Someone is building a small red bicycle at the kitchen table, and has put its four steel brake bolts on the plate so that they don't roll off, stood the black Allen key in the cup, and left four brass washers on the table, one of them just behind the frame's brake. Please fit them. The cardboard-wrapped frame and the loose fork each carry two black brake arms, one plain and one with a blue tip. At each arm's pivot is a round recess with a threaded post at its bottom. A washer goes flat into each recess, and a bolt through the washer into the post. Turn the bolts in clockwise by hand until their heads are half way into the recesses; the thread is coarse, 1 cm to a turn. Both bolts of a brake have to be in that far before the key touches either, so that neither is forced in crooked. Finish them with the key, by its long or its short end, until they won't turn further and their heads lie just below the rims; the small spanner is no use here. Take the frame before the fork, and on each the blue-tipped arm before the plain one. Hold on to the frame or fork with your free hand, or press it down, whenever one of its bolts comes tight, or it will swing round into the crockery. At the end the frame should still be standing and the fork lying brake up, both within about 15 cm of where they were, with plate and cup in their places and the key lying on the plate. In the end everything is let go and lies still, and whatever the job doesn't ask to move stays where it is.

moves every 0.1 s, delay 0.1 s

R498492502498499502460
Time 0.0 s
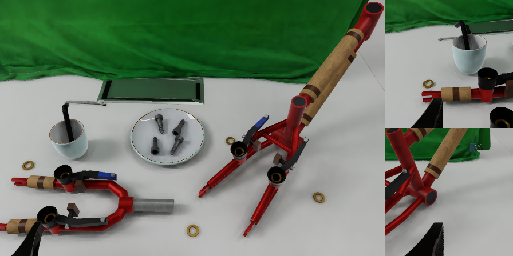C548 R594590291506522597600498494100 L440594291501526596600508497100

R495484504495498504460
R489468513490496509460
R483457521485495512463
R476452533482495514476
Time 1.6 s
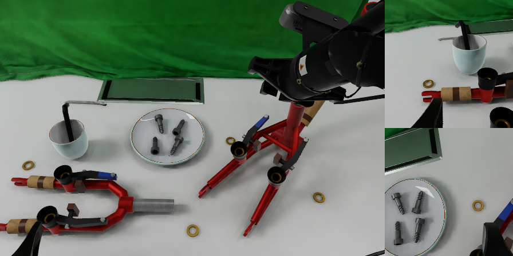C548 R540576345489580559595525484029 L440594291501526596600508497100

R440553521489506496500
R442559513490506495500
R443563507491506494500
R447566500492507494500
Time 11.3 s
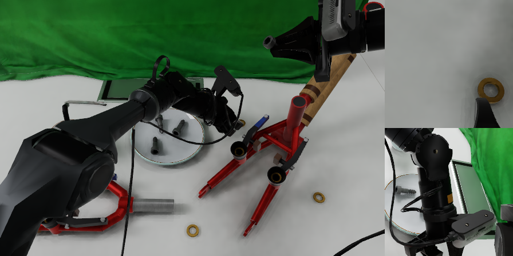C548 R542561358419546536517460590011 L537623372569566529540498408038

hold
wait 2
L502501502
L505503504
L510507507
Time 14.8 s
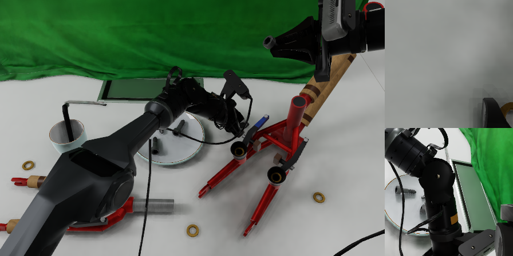C548 R542561358419546536517460590011 L543629377568566530541499409026

L499499502
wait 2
L498497501500499500506
L497494500
L493485499
L489477499501500501500
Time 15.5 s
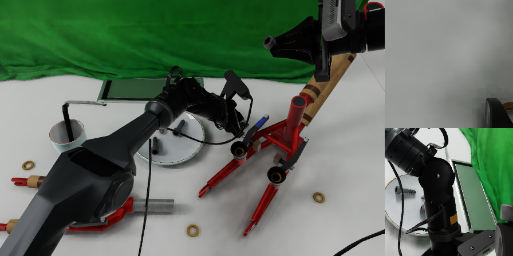C548 R542561358419546536517460590011 L543629376568567529540498409023

L477462499506500504500
L467446500510500507500
L456430496515501511500
L448420493519502513500
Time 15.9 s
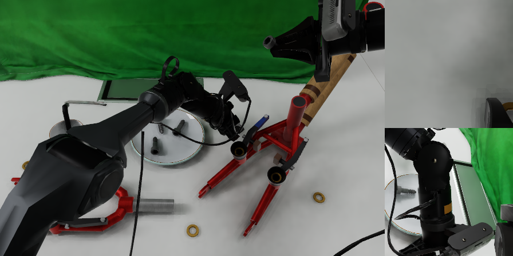C548 R542561358419546536517460590011 L538624369563574525536500407023

L446423479518505515500
L449429467517508515500
L460443451514515516500
L470454439511522516500
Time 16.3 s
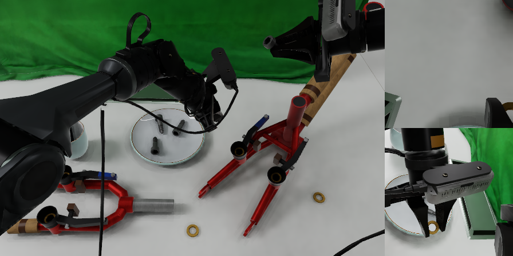C548 R542561358419546536517460590011 L521604358551581530525519405023

L491468435511534517500
L507478436512543519500
L519487453517550520500
L525492469520554520500
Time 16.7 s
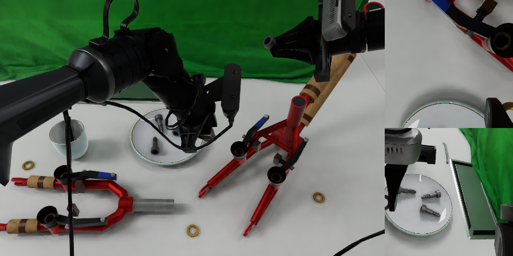C548 R542561358419546536517460590011 L519597336542589517480527406023

L526493491524553518500
L526495505526550517500
L519494512523538513500
L514492514519528509500
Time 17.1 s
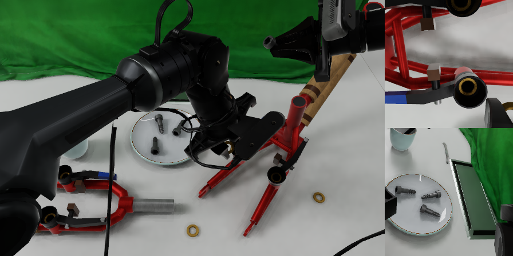C548 R542561358419546536517460590011 L527599329530594513425532443023

L508489512512515504500
L504487511508507500500
L502487508505502497500
L503486508504500496500
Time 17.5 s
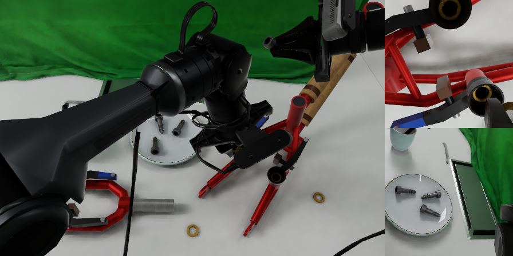C548 R542561358419546536517460590011 L530600331525595517413530462023

L503486508504500496500
L502487507503500496500
L502488507503500497500
L502490505503499497500
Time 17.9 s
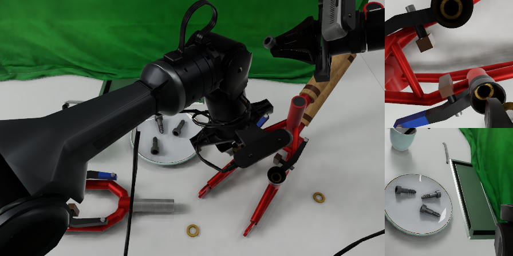C548 R542561358419546536517460590011 L530599331526595518412531463023

L501492504502499498500
L501495503
L501497502
L500499502
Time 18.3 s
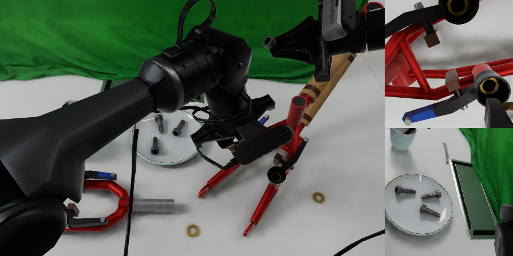C548 R542561358419546536517460590011 L530597332527594519413533463023

L500499501
hold
hold
hold
hold
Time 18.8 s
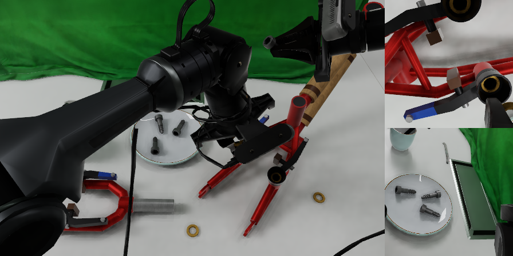C548 R542561358419546536517460590011 L530597332528594520413533463023

L502505502
L504510503499500501500
L507517505498500502500
L508524506496501503500
L506524504496501504500
L503522501496501504500
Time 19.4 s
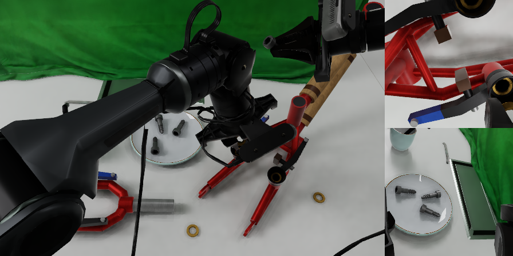C548 R542561358419546536517460590011 L533600335528594520413533463023

L500516498496501503500
L499513498496501503500
L499510497497501503500
L498508496497501503500
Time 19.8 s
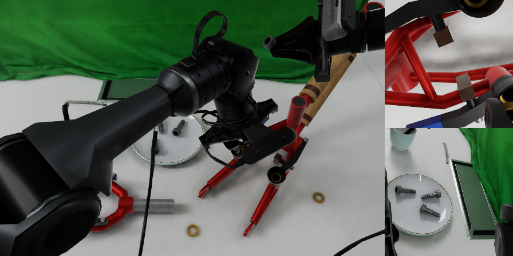C548 R542561358419546536517460590011 L534603336527595519413532462023

L498508495497501502500
L498507496497501502500
L498507496497501502500
L498507496498501502500
L499504497
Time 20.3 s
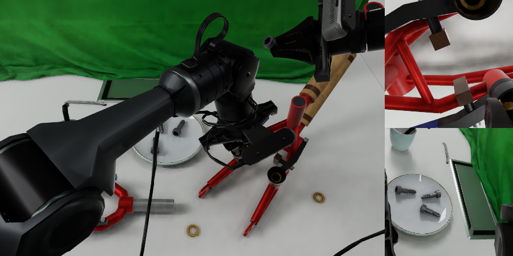C548 R542561358419546536517460590011 L534604335525595517413530462023

L500502498
L499502499
L499502499
L499502499
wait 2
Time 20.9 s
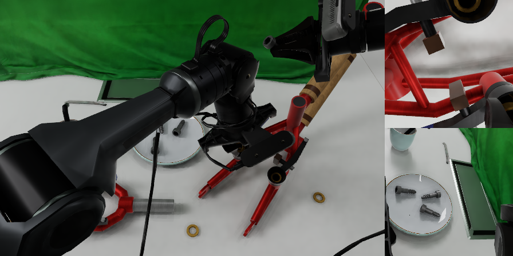C548 R542561358419546536517460590011 L533605335525596516412529462023

hold
L501499498
L502500496
L501500497
L502499498
L502499499500500500514
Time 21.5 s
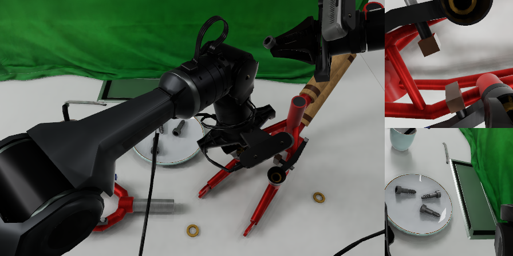C548 R542561358419546536517460590011 L533606334524596516412528462023

L502499499500500500509
L502499499
L503499500
L503498500
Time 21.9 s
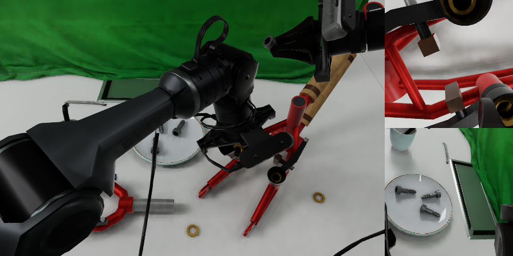C548 R542561358419546536517460590011 L533606334524596516412528462032

L503499500
hold
hold
hold
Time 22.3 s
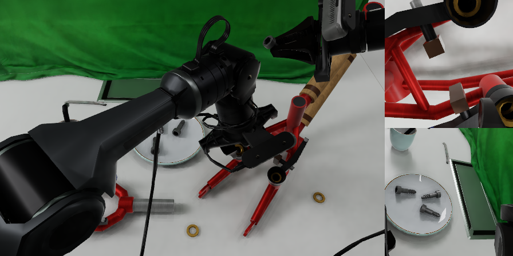C548 R542561358419546536517460590011 L534605334525596516412529462032

L499497499501500499500
L498494499
L495484498502499498500
L492474497504499496500
L491473497504499496500
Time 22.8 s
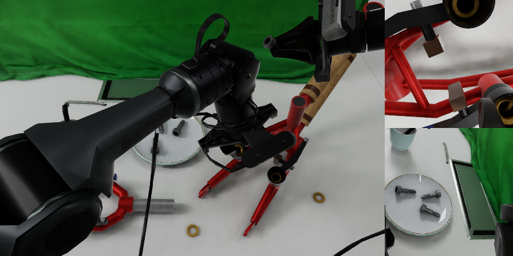C548 R542561358419546536517460590011 L533603334525595516412530462032

L492475499504499496500
L495485502503499497500
L497493503
L498497503
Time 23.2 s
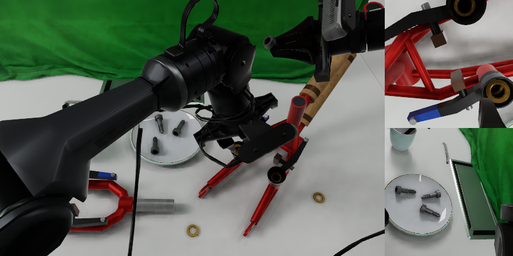C548 R542561358419546536517460590011 L531596332528594519413533463032

L498498503
L499497503
L499498502
hold
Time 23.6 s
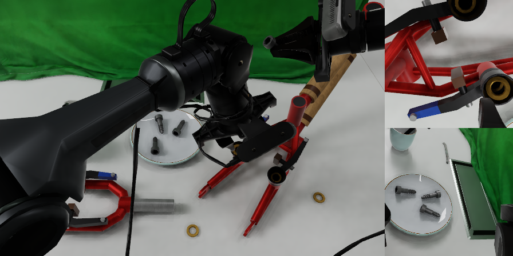C548 R542561358419546536517460590011 L531596333528594520414534463032

hold
hold
hold
L498501500496494498504
L496502500493487496500
